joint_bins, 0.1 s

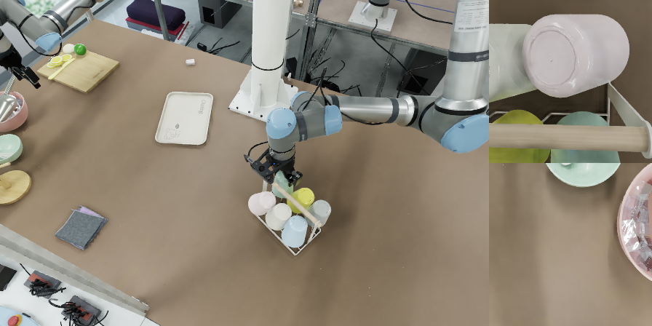R joints 87 -88 93 -95 132 5, 495 -807 213, -6 -5 -100, -6 -100 6, 88. L joints -41 -121 -104 -75 -118 -32, 448 249 145, -9 11 -99, -40 -91 -7, 62. Camera 977 342 1028, -50 -23 -83, -41 91 0

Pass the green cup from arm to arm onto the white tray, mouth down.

126 127 131 128 128 130 255 127 128 126 131 128 129 63
